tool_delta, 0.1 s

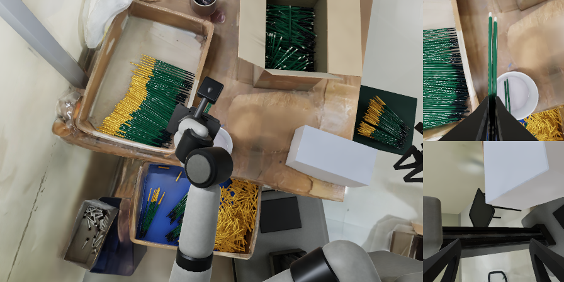R 579 827 56, -81 45 -38, 22 83 52, 69. L 21 722 172, 23 88 42, 89 -2 -46, 7. Camera 940, 6 98 16, 100 -6 0

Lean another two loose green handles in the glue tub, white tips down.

R500500500500500500501 L449518525500481501493
